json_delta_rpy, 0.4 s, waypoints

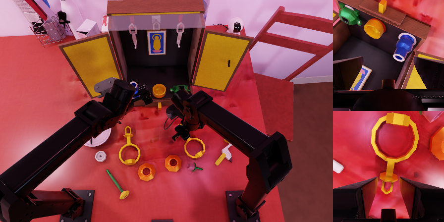R 275 -110 75, 0 -1 -100, -63 78 -1, 36. L 356 95 195, 65 -22 -73, -18 88 -43, 87. Camera -5 -4 861, 43 -2 -90, 0 -100 2

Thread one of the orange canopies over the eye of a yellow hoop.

{"right": {"position": {"x": -8.4, "y": -4.1, "z": -16.7}, "rotation": {"roll": 0.5, "pitch": 0.6, "yaw": -7.7}, "grip": 0.40}, "left": {"position": {"x": -90.1, "y": 4.1, "z": -47.7}, "rotation": {"roll": -14.1, "pitch": 29.4, "yaw": 5.7}}}
